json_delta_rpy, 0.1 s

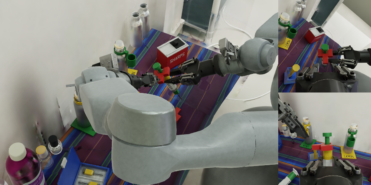R 419 -60 164, 82 26 -52, 31 -95 1, 25. L 435 13 219, -15 -75 -64, -81 -27 52, 32. Camera 141 676 1068, 29 -55 -78, -89 -46 0

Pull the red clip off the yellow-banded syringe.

{"right": {"grip": 0.00}, "left": {"position": {"x": -0.9, "y": -6.9, "z": -4.9}, "rotation": {"roll": -0.1, "pitch": -0.3, "yaw": 0.4}}}
